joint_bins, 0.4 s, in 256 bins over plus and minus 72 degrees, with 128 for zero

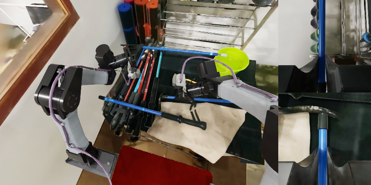R joints 25 126 84 -25 -52 -61, 370 -11 19, -11 82 -57, 99 13 0, 14. L joints 1 120 62 58 57 90, 531 192 169, 55 -84 0, 0 0 -100, 10. Camera 84 22 644, 39 22 -89, 26 -96 -13

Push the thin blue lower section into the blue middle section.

126 110 119 129 131 123 0 128 128 128 128 128 128 0
